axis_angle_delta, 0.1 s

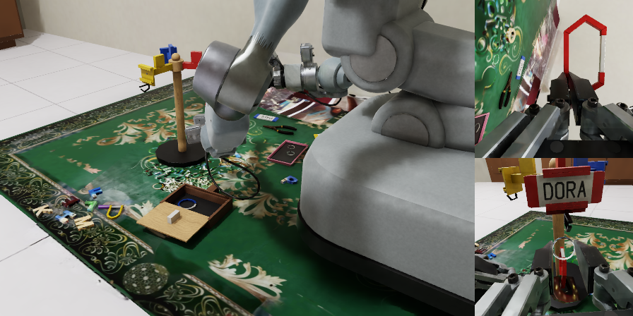R 384 -23 258, 92 35 -17, 35 -94 0, 23. L 405 -5 179, 57 -80 -17, 26 -1 96, 4. Camera -365 993 696, 51 -71 -48, -81 -58 -1

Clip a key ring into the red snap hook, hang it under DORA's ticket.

right position: 0.0 0.0 0.0; rotation: 0.23 0.11 -0.97 0.1; gripper: 0.0
left position: 0.1 0.0 0.1; rotation: -0.68 0.21 0.70 0.1; gripper: 0.0
